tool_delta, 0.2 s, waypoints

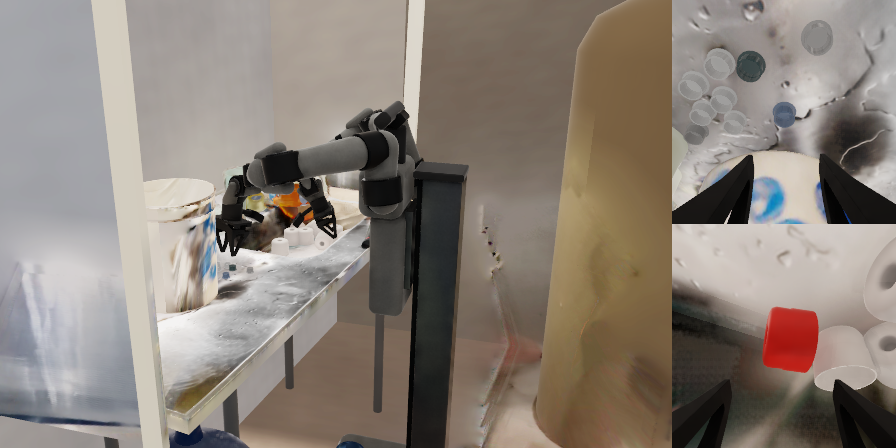R -10 825 2182, 42 91 2, -6 1 100, 65. L -297 717 1751, -12 98 -13, 77 1 -64, 41. Base. Camera 796, 0 34 94, 100 0 0

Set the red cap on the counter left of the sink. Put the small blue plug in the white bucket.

R497501507500499500501 L500501507500500500501 B500500500
